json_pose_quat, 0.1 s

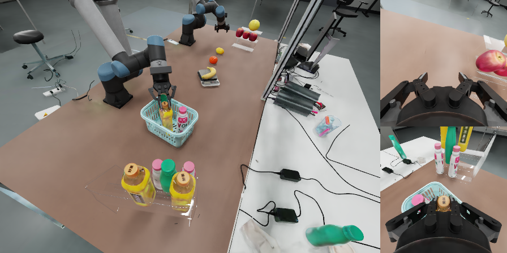R 436 -620 231, 45 -54 -71, -77 -64 0, 29. L 319 694 132, 4 65 -76, 97 16 18, 85. Camera 755 -1085 759, -23 59 -78, 90 43 7
{"right": {"position": [0.436, -0.620, 0.231], "rotation": [0.160, 0.838, -0.393, 0.345], "gripper": 0.029}, "left": {"position": [0.319, 0.694, 0.132], "rotation": [0.202, -0.584, -0.733, -0.285], "gripper": 0.085}}

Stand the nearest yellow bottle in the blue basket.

{"right": {"position": [0.436, -0.620, 0.225], "gripper": 0.000}}
